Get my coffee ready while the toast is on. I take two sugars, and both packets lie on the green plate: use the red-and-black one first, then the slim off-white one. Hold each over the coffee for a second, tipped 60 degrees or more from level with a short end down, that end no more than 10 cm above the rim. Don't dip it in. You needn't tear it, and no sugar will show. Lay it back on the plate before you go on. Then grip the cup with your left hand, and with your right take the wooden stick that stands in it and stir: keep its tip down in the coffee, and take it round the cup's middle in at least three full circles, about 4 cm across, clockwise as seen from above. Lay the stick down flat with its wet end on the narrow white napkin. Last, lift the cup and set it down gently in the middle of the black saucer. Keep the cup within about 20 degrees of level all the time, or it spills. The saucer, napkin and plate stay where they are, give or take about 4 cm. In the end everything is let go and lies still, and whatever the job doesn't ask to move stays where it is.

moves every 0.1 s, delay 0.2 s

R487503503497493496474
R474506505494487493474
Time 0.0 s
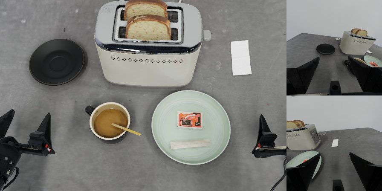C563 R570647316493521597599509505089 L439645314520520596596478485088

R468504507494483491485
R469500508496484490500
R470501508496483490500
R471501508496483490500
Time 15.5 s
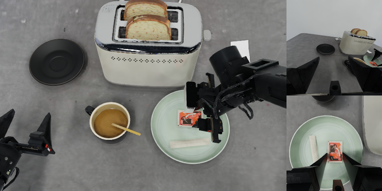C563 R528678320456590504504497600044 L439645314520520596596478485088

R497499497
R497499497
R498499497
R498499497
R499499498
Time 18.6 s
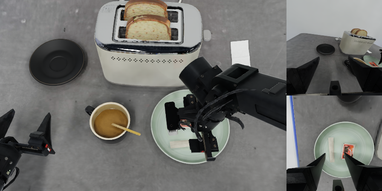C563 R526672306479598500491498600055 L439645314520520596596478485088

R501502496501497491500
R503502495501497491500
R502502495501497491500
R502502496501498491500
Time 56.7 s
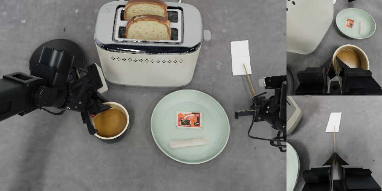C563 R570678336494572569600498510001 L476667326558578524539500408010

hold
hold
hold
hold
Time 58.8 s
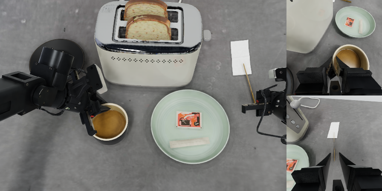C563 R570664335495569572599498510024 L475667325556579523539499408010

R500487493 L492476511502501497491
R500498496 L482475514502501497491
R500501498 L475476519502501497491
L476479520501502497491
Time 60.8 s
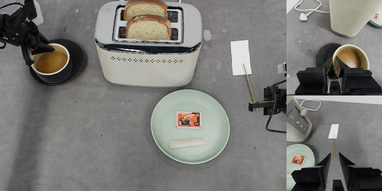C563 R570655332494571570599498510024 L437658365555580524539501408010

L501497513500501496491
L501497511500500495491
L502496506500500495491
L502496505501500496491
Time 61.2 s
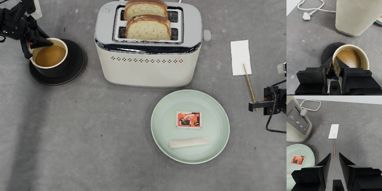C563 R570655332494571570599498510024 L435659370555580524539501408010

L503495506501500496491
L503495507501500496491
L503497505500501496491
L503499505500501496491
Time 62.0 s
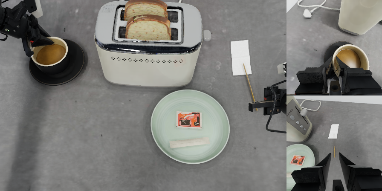C563 R570655332494571570599498510024 L434663373555580523539500408010

L504493501501500496491
L504493501501500496491
L504493501501500496491
L503494501500500496491
L502495501
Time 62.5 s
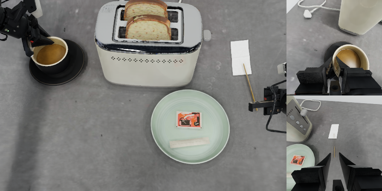C563 R570655332494571570599498510024 L435662373556580523539500408010

L501497500
hold
hold
hold
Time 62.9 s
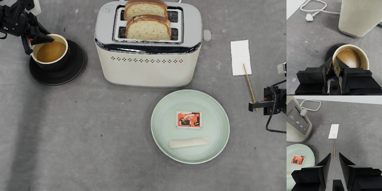C563 R570655332494571570599498510024 L435661374558578524539500408010

L501504501
L501506502
L501507503
L501506503
L501505503
L501505502
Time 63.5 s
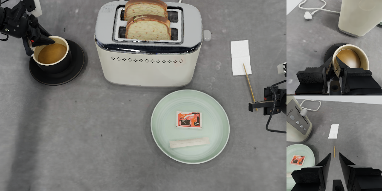C563 R570655332494571570599498510024 L435663374558578523539498408010

L502504501
L502504501
L501505501
L501507500
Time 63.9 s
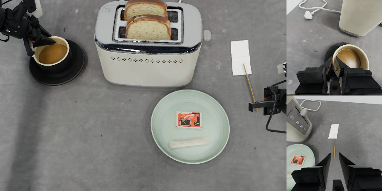C563 R570655332494571570599498510024 L435664375558578524539499408010

L501508500
L499509500
L498509500500500503491
L498509500500500503491
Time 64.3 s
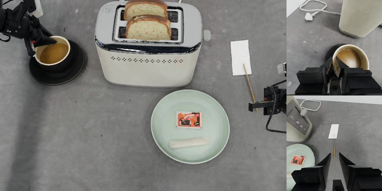C563 R570655332494571570599498510024 L436663375560576524539498408010

L497509499500500504491
L497509499499501504491
L497509499499501504491
L497509499499500504491
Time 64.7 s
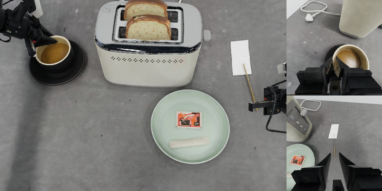C563 R570655332494571570599498510024 L436663375561575525539499408010

L497508499499500504491
L500500500500500500491
hold
hold
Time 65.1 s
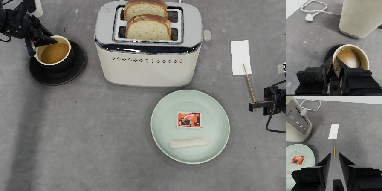C563 R570655332494571570599498510024 L436663375561575525540499408010

hold
L500501500500500500521
L501501500500500500521
L500501500500500500516
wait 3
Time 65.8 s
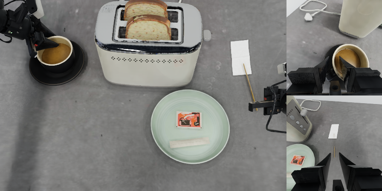C563 R570655332494571570599498510024 L437664375561575524539498408029

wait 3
L497483499
L494467498
L491454496
L490449494
L490450491
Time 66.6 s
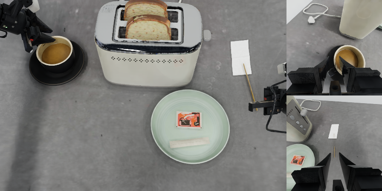C563 R570655332494571570599498510024 L435657376560575526540499408029

L489451490
L494471491
L499491493497501499500
L503502496497501499500
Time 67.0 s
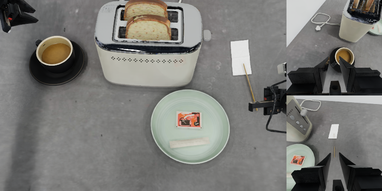C563 R570655332494571570599498510024 L430638375560575528540502408029

L503501498
L503499498
L503499498
L502499499
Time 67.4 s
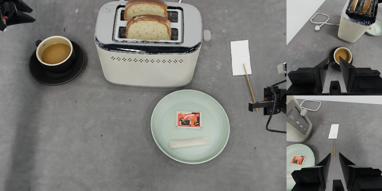C563 R570655332494571570599498510024 L430638374560576526540499408029

hold
hold
hold
hold
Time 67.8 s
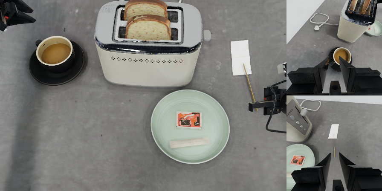C563 R570655332494571570599498510024 L430638373560576525540499408029

hold
hold
hold
hold
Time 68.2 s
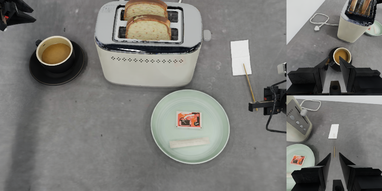C563 R570655332494571570599498510024 L430637373561576525540499408029

hold
hold
hold
hold
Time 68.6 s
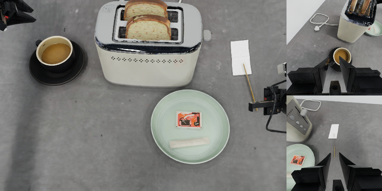C563 R570655332494571570599498510024 L430637373561576525540499408029

hold
hold
hold
hold
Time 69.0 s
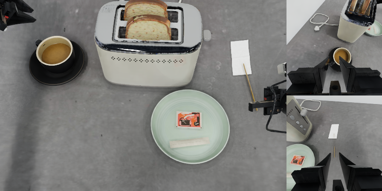C563 R570655332494571570599498510024 L430637373561576525540499408029

done
